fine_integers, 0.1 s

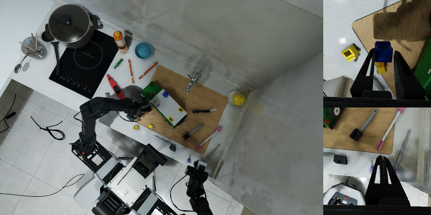R 296 -201 200, 67 24 -70, 34 -94 0, 0. L 289 224 77, 8 -3 -100, 99 -14 8, 24. Camera 237 8 1458, 12 10 -99, 65 -76 1
29643,-20077,20047,-27406,-4730,-11416,0,28882,22426,7728,23171,20125,617,2379

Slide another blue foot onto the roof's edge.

29650,-20090,20033,-27400,-4729,-11413,0,29674,21792,8946,24502,18269,1056,0
